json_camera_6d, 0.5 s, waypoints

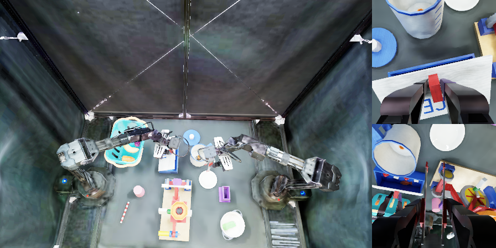R 114 173 1045, -49 48 73, 25 88 -41, 36. L -82 144 1199, 43 49 76, -25 87 -42, 16. Camera 1247, 2 -44 -90
{"right": {"position": [0.114, 0.173, 1.045], "rotation": [0.835, 0.023, 0.549, 0.247, 0.877, -0.412], "gripper": 0.036}, "left": {"position": [-0.082, 0.144, 1.199], "rotation": [0.869, 0.009, -0.495, -0.248, 0.873, -0.420], "gripper": 0.016}}

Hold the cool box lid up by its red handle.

{"right": {"position": [0.114, 0.173, 1.045], "rotation": [0.836, 0.023, 0.549, 0.247, 0.876, -0.414], "gripper": 0.032}, "left": {"position": [-0.110, 0.129, 1.178], "rotation": [0.623, -0.144, -0.768, -0.305, 0.860, -0.409], "gripper": 0.010}}
